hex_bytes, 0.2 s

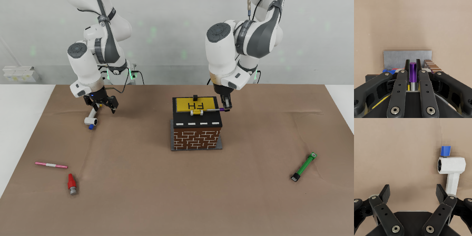R -339 791 637, 3 100 -2, -98 3 17, 84. L 207 658 551, 25 97 -1, 4 -2 -100, 14. Camera 876, 1 80 60, 100 -1 0

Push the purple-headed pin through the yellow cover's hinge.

7FA7FB7FC80080080009C80E8007FD7FC8057FEFF5
